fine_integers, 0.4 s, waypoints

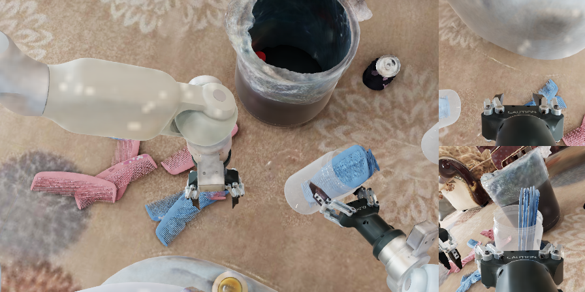R 426 -81 153, 48 79 -37, 62 -61 -50, 86. L 287 95 138, -27 -17 -95, -46 89 -2, 65. Camera 107 6 1215, 26 12 -96, 41 -91 0
42616,-8121,15346,-20361,-4773,-9950,8593,28711,9466,13798,6649,-27470,1410,6533

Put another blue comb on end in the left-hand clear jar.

42615,-8138,15339,-20352,-4757,-9963,4475,24968,13584,8867,106,-30336,399,6604
